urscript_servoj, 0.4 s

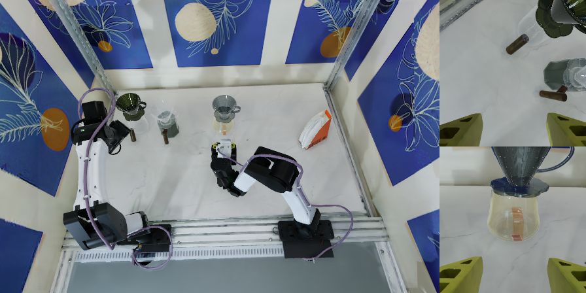R joints 58 124 47 61 58 12, 356 -8 79, 99 -2 -15, -1 -100 2, 49. L joints 14 71 71 -57 1 -35, 307 379 239, 53 13 -83, 67 -67 33, 48. Camera -187 -2 971, 51 1 -86, -2 -100 -3
servoj([1.0206, 2.1610, 0.8188, 1.0718, 1.0150, 0.2145]) # right
rq_move(122) # right
servoj([0.2528, 1.2469, 1.2446, -0.9877, 0.0150, -0.6128]) # left
rq_move(124) # left

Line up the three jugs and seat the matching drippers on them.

halt
